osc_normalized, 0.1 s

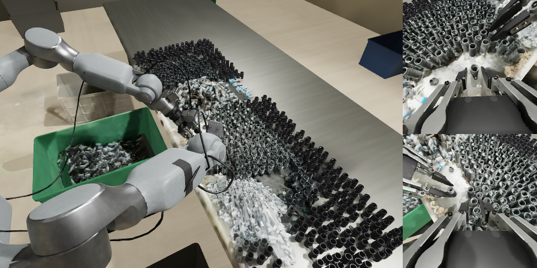R 748 25 61, 42 50 -76, 77 -64 0, 26. L 724 110 30, 49 -42 -77, -65 -76 0, 32. Camera 447 -501 765, 29 63 -72, 91 -42 0

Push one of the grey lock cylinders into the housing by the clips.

[0.000, 0.000, 0.000, 0.000, 0.000, 0.000, 0.48, -0.036, 0.029, 0.037, 0.000, 0.003, 0.010, 0.36]
